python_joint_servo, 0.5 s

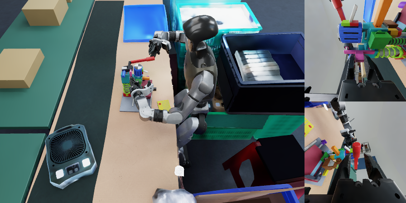R joints -5 -64 -7 -6 14 -61 38, 224 -118 245, 33 94 -5, 24 -3 97, 30. L joints -47 33 -12 27 44 -64 -13, 326 -3 187, 29 -96 -1, 0 1 -100, 19. Camera 260 737 948, -3 -61 -79, -100 5 0
right.servo_j([-0.086, -1.123, -0.131, -0.097, 0.240, -1.064, 0.667])
right.gripper.move(0.030)
left.servo_j([-0.818, 0.569, -0.213, 0.465, 0.767, -1.125, -0.228])
left.gripper.move(0.019)

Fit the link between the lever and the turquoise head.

right.servo_j([-0.086, -1.124, -0.131, -0.096, 0.240, -1.064, 0.667])
left.servo_j([-0.835, 0.561, -0.225, 0.492, 0.781, -1.141, -0.209])
left.gripper.move(0.000)
